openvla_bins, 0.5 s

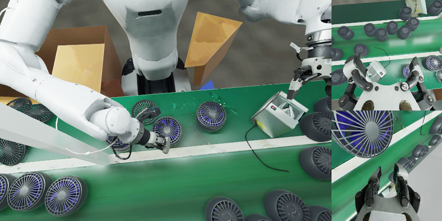R -5 137 596, 60 42 68, 79 -15 -60, 34. L 408 -26 430, 0 99 17, -100 0 -1, 121. Camera 724, 0 -43 -90

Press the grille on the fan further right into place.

126 135 144 128 128 128 74 128 128 128 128 128 128 255
